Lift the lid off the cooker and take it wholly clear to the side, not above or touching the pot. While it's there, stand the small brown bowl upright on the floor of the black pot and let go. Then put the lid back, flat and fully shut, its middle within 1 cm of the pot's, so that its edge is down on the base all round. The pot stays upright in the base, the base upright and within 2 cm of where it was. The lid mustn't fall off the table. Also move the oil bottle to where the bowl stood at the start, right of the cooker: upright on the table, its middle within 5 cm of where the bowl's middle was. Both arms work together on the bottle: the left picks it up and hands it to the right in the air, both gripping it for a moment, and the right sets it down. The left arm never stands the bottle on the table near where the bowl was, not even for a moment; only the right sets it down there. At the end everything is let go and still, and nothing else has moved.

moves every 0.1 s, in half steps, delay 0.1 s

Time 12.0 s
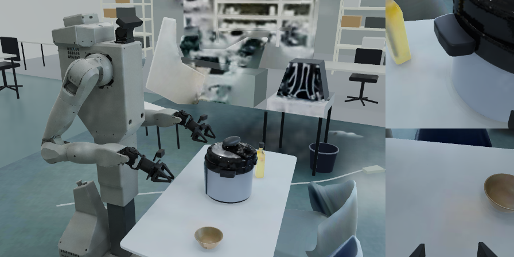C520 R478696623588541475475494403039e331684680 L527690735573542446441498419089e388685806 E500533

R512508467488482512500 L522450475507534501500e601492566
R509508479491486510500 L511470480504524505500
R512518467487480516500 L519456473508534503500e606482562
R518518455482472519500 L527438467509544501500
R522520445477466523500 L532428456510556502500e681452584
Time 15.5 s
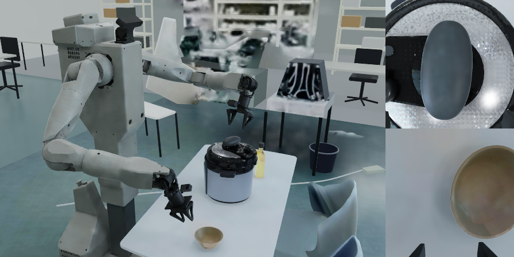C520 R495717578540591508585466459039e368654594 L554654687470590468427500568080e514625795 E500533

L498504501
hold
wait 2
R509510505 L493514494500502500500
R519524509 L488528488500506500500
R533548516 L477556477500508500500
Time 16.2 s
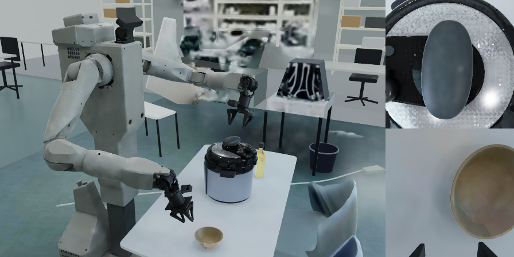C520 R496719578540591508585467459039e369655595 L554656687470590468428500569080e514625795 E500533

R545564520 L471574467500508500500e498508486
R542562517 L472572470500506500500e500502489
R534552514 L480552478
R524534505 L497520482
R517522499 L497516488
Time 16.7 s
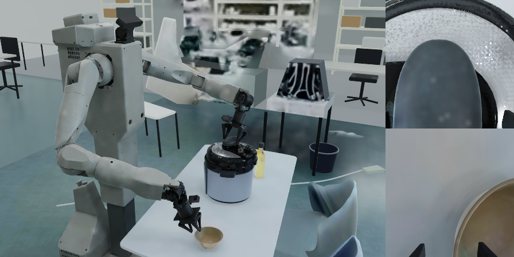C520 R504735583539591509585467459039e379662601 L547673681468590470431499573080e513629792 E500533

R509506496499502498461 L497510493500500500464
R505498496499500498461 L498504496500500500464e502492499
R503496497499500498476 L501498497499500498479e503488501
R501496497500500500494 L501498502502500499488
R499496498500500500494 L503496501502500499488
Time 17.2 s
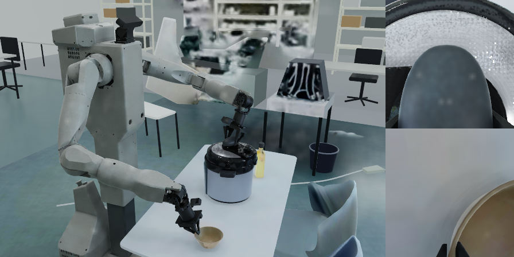C520 R506737582540591508585466459007e381663602 L547674680468590469431500572057e513629791 E500533

R498496496500502500494 L503498501500500500488
R499496498
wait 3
R500480500 L504484498
R500462500 L508470494
R508436510500496500494 L510450494
R514416512500494500494 L511430491
R524392531498488501494 L514404507e519442514
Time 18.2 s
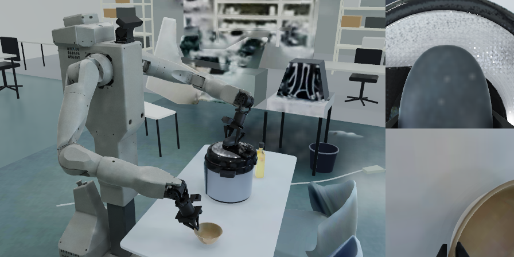C520 R505729585536593510587470461007e381661600 L547673681466590473431496573057e514626792 E500533

R533374547498484501494 L518380516494496496490e519430531
R539366557499480503494 L527392558493488494490
R539366557502480504494 L542424599493482494490
R540368559502480504494 L542462630497478497490
R541368565501480502494 L538484640500478500490
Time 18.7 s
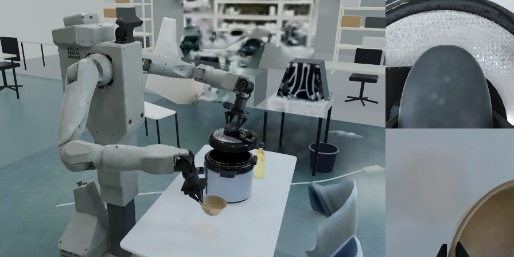C520 R510703596530594515593475473006e386655596 L550658691470590469427499569057e514619802 E500533

R544376577499480503494 L533482634498480501490
R547384589502478504494 L531470624496480500490
R551400604502478504494 L534466620494480496490
R556410611501480502494 L534468620494482496490
R556428622501482502494e590464512 L532472626495482498490
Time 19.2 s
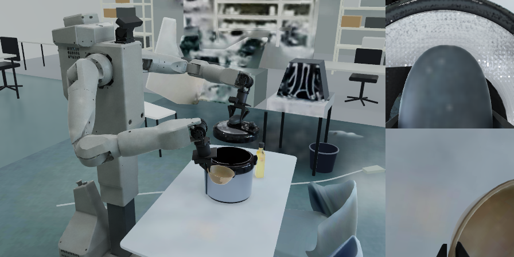C520 R519678616520596521598482490006e403650596 L557660724475591466417497555057e505615828 E500533

R557442628503484501494e591458514 L532474626495480498490
R557456632501484502494e593464524 L529472614497482497490
R559460629501486502494 L529472603497484497490
R560472635503486501494 L525470579495488498490
R554488638503486503494 L520470561495490498490
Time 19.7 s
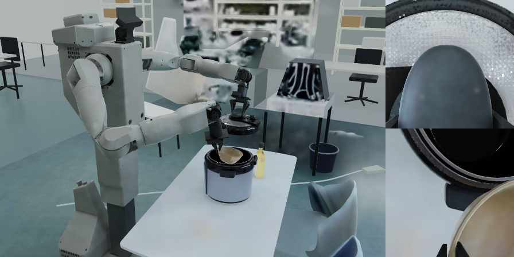C520 R532669650512596524599486504006e426644603 L564660755479591463409497542057e494610846 E500533

R548496627502486504494e583468547 L515470539494492496490
R544494618502488504494e578458541 L513470525494494496490
R544480592500490500494 L510468509494498496490
R545474570501494497494 L508468499
R529484553e538468519 L508468492
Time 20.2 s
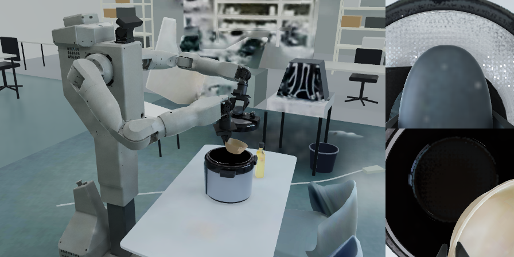C520 R542670677506596526599490513006e443640614 L565660763481591462408497538057e490608850 E500533

R514496540500496500494e526466506 L508470492
R506490515 L508470492
R512482497 L507476495
R507486497 L503484497
R504492498 L502488499
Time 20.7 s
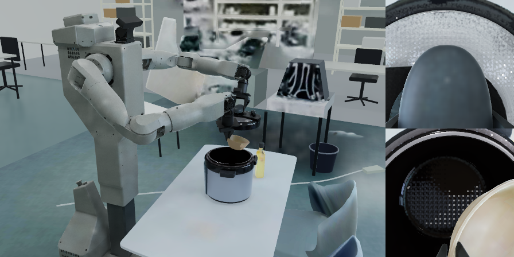C520 R543671683505596526598491516006e448637617 L566658763482590460408499538057e489608850 E500533

R504492498 L502490499
R504492498 L502494499
R504494498 L502496499
R504494498
R502494499
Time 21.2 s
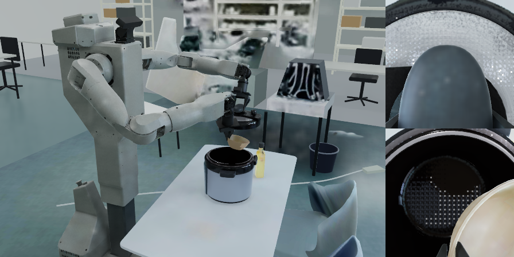C520 R544670683505596526598491515006e448636617 L566657762483590460408499538057e489608851 E500533

R500496500
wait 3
R496514500
R493528499
R489560500
R487586501e483516496
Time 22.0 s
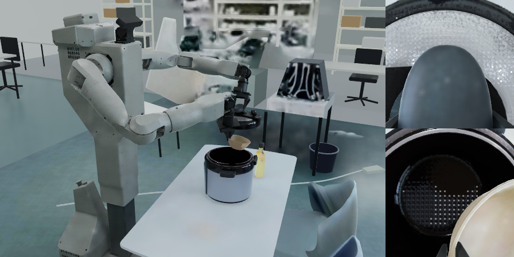C520 R545673682508596526598488514006e446638617 L566657762483590460408499538057e489608851 E500533

R486602504e483520501
R490598498
R498588496
R494592500
R492578508
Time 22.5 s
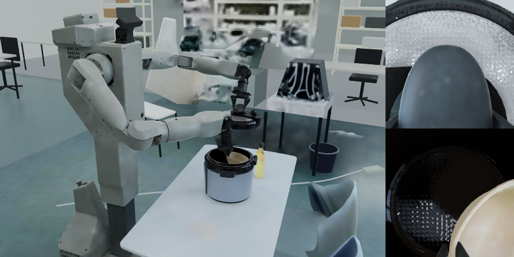C520 R543698680507596526599490513006e443644618 L566657762483590460408499538057e489608851 E500533

R492566512
R494550511
R497538508
R498528505
R498526505
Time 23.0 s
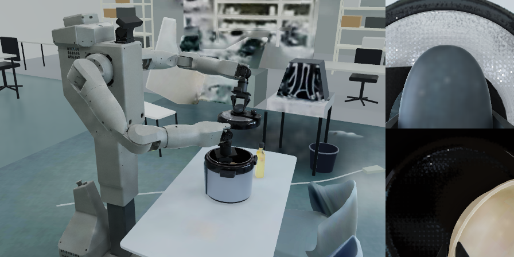C520 R542709681506596526599490514006e441649621 L566657762483590460408499538057e489608851 E500533

R494516507500498500522
R495508509500498500522
R494504507501498502517
R496504506
R494504507
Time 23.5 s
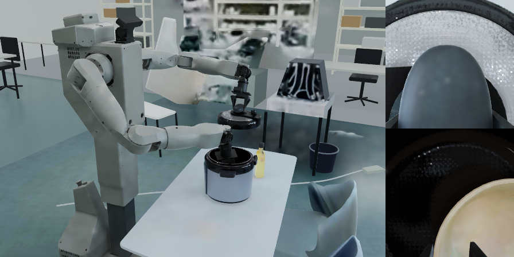C520 R543711681507596526599490513027e441649622 L566657762483590460408499538057e489608851 E500533

R494504507
R495500504
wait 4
R498482501
R500464500
R502424499
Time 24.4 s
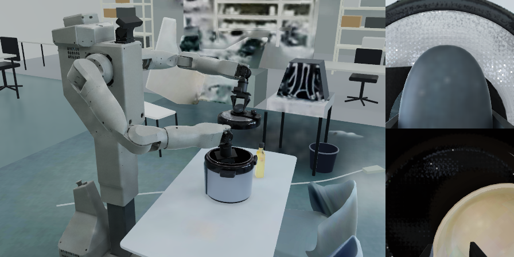C520 R542710682506596526598490515027e442648622 L566657762483590460408499538057e490608850 E500533

R506390498
R511360491 L496498484
R512350488 L491498467500504500490
R498370484 L481496434500510500490
R485390480 L473496401500516500490
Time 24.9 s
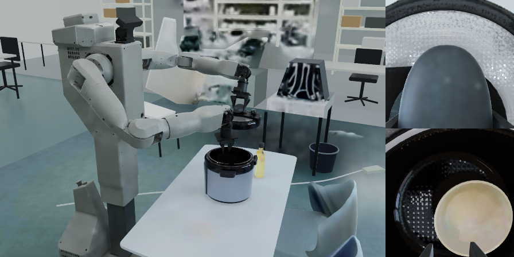C520 R542680683506596526598490516027e442640615 L565657759483590461408500540057e492609847 E500533

R463424463512512493540 L464498372500520500490
R446452449523524488540e411506422 L458498359498520501490
R411492422531534487540e354536405 L458498359498520501490
R406514416528534490523e342546418 L461496360500522500490
R413516428527530491511e355544437 L477496414500514500490
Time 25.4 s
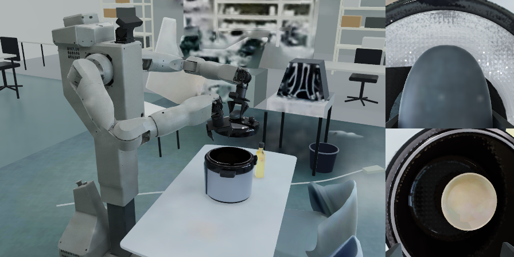C520 R533667675518591539598480501077e431639603 L557657730477590463415500552057e501614835 E500533

R414516440525526492500e360540450 L476494412498512501490
R422516448521524493500e372532463 L486496452501506502490
R428518454521522493500e377526472 L484498426502510499490
R429518461521520493500e381520477 L481498441500508500490
R435522469519520494500e389518484 L474496413500512500490
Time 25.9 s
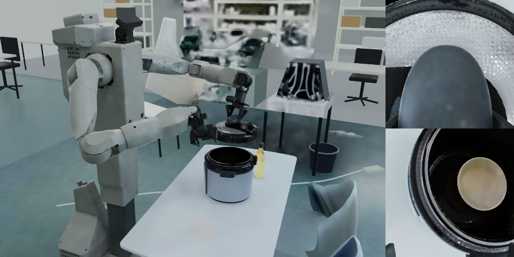C520 R517669663534579550594474477083e402647594 L553657712473590466420499560057e508616821 E500533

R438524476517518495500 L478496438500510500490e521488456
R453520485512512497500 L490496467e513482479
R454520489513512499500 L483490440498508501490
R458514488514514496500 L491490454500506500490
R465508489509510496500 L492496466
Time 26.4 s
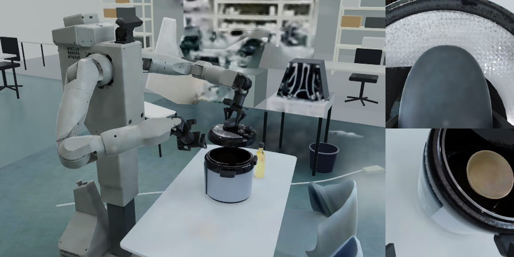C520 R506672659545570555588474461083e381651592 L549657699471590468424499565057e513616811 E500533

R464520496512510497500 L476500443500510500490
R465518500515514494500 L482502458501508502490
R468516503512512497500 L490498472e511484480
R463522505511510500500 L480498448498510501490e515482459
R466518501514514496500 L489494459501508497490
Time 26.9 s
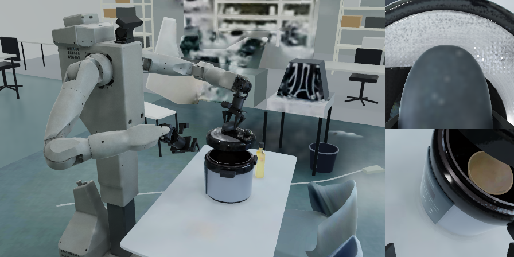C520 R499676659554562557582475449083e367652593 L546658689468590469428498569057e515616803 E500533

R473508498511510495500 L496490469
R466524506512510497500 L486512467498506501490
R466522512515514494500 L489518479
R470518511512512497500e450510521 L493514488
R465526515513510499500e449510524 L485526476e504498479
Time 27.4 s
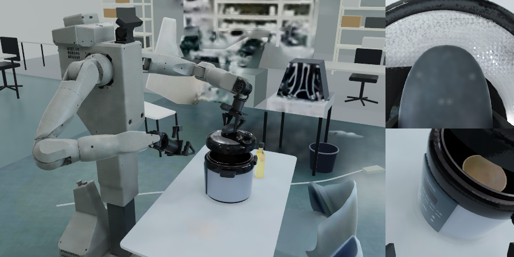C520 R492680660565551556574476437083e354654596 L545659682469590470430500572057e517615797 E500533

R467522514515514494500 L490522476e505494481
R473514514512510497500 L492510482
R466526523514510498500 L494518492
R468524522517516493500 L499514498
R462528529520520491500 L497538499
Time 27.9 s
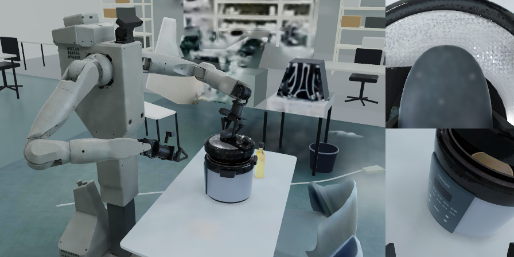C520 R487684662573542553565479427083e343656601 L544664679468590470431499572057e517615795 E500533

R453540537522516495500 L494534501
R453540537524518494500 L493534499
R462530529519516494500 L493518499
R459536531521518493500 L494518496
R467528525517516495500 L494512496
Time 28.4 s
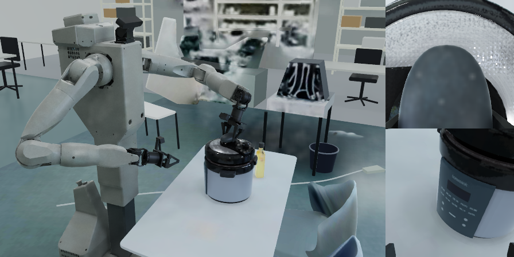C520 R477692671585525547550489414083e328660614 L544669680468590470430499572057e517618795 E500533

R465532526517518495500e451516564 L495520498
R461536530519520494500e448516572 L493526499
R465532526517516495500 L495528498
R473528523512510497500 L493528499
R490510507504506498500 L492518497
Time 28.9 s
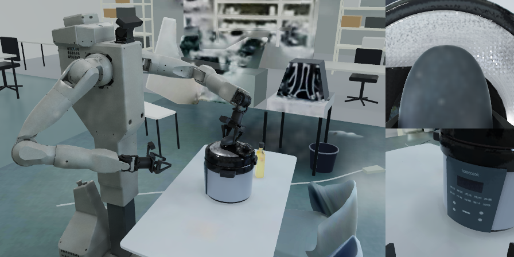C520 R469699678591515538539500408083e319663626 L544674680468590470430499572057e516619795 E500533

R502498495 L494508496
R502496495 L492508497
R502498495 L492508497
R502498495 L492508497
R502496495 L492508497
R501496497 L492508497
L492506497
L495506498
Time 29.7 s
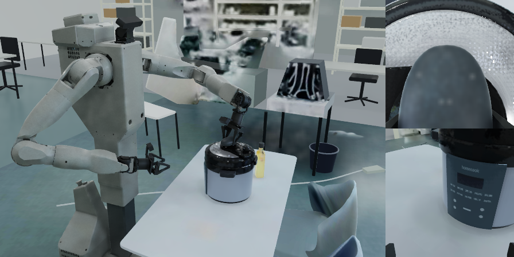C520 R468700677592514536537501407083e318663628 L544674680468590470430500572057e516620795 E500533

L496504500
L496504500
L496502502
hold
hold
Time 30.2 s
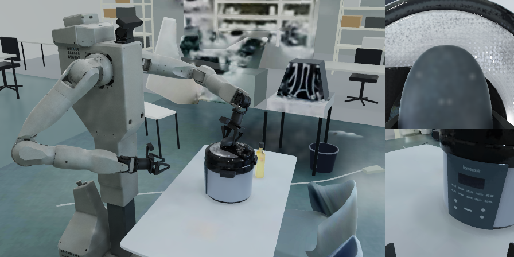C520 R468700678592514537537501407083e318663628 L544674680468590469430500572057e516620795 E500533

L498500501502502499522
L498500501502502499522
L501500502500500500516
L508502508
L508500508
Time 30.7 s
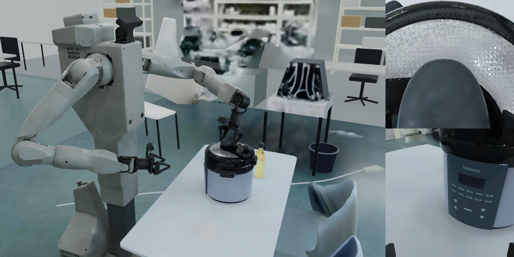C520 R468700678592514537537501407083e318663628 L543674679468590470431500573077e516620794 E500533

L506500504
L504498505
L505482507
L508468508
L511438511
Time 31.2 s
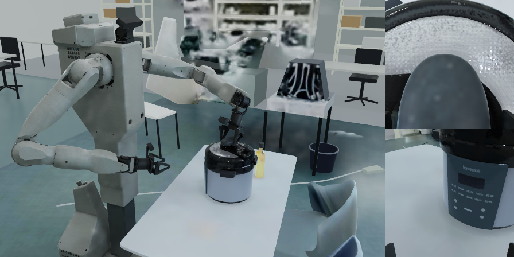C520 R468700678592514537537501407083e318663628 L543673680468590470431500573077e516619795 E500533

L516410513498498501500
L533416532493486505513
L548438553489476509513
L562492587484470513507
L570536605483466516500
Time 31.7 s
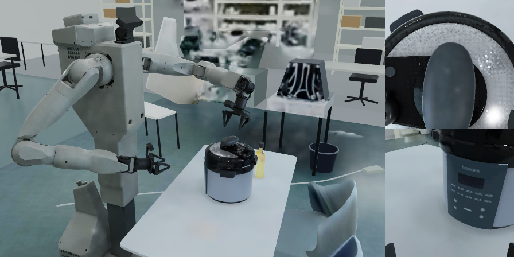C520 R468700677592514537537501407083e318663628 L552654687468584457423503564089e515615804 E500533

L570562614483466520500
L567562613480466519500
L568552608478466516500
L570546607478466514500e453538563
L570548607477466512500e454540555
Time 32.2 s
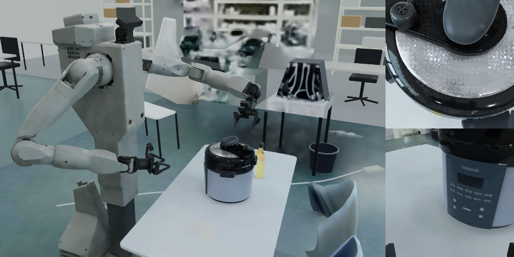C520 R468700677592514536537501407083e317663628 L568665709471571435409501542089e507622820 E500533

L570556607474464511500e453538548
L565572611478464509500
L564576614482464510500
L558574599481466506500
L557574587479466502500
